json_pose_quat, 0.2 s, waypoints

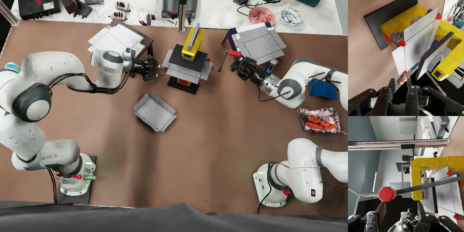R 502 -263 345, 60 80 -5, -6 -2 -100, 59. L 486 98 247, 14 -88 -46, 72 -23 65, 26. Camera -145 14 1286, 35 0 -94, 5 -100 2
{"right": {"position": [0.502, -0.263, 0.345], "rotation": [0.658, -0.683, 0.240, -0.205], "gripper": 0.059}, "left": {"position": [0.486, 0.098, 0.247], "rotation": [0.497, 0.770, 0.371, -0.151], "gripper": 0.026}}

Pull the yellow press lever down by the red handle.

{"right": {"position": [0.529, -0.257, 0.369], "rotation": [0.667, -0.670, 0.230, -0.232], "gripper": 0.044}, "left": {"position": [0.488, 0.097, 0.246], "rotation": [0.498, 0.769, 0.371, -0.152]}}
